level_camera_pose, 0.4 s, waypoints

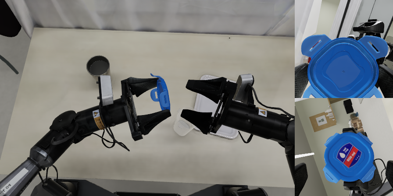R 97 472 165, -92 12 36, 1 95 -31, 99. L 27 484 177, 94 -17 28, 21 -31 -93, 87. Camera 912, 0 94 34, 100 0 0
R524618291408512536501595469099 L507621294594483528521469407087

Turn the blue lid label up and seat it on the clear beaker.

R523618289407513533501595468099 L507620293595482525519469407077
